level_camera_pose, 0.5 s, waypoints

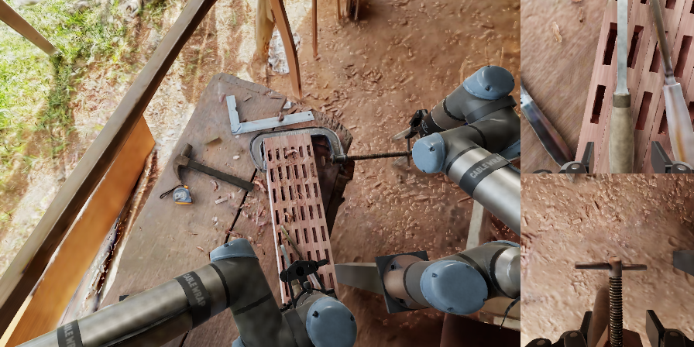R 472 780 347, 0 100 0, 8 0 -100, 50. L 108 773 -95, 0 100 0, 95 0 32, 53. Camera 897, 0 95 31, 100 0 0
R618695337500600500508500400050 L527693226500600500595500532053

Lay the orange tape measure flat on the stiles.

L525677228500600500595500532053
